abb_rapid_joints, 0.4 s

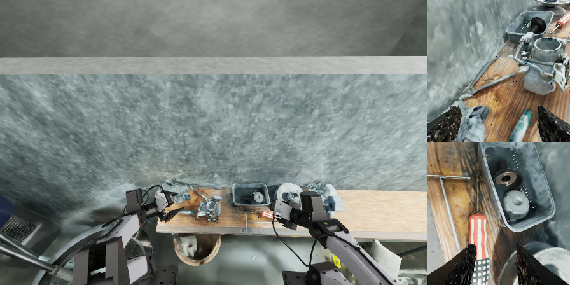R joints 11 55 27 -23 -22 -61, 242 -201 95, 51 47 -72, 86 -30 41, 38. L joints 17 71 22 -5 63 60, 261 231 107, 51 -78 -36, -86 -49 -16, 71. Camera -88 40 869, 68 5 -73, 4 -100 -2
T_ROB_R: MoveAbsJ [11.0,54.6,26.5,-22.7,-21.6,-61.2], vmax, fine, tool0;
T_ROB_R: g_MoveTo 38.1;
T_ROB_L: MoveAbsJ [17.4,70.5,21.8,-4.5,63.2,60.4], vmax, fine, tool0;
T_ROB_L: g_MoveTo 71.3;

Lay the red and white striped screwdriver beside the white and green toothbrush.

T_ROB_R: MoveAbsJ [10.5,58.5,26.2,-24.2,-19.8,-58.5], vmax, fine, tool0;
T_ROB_R: g_MoveTo 34.0;
T_ROB_L: MoveAbsJ [39.9,70.9,47.8,-60.7,56.9,83.5], vmax, fine, tool0;
T_ROB_L: g_MoveTo 72.3;
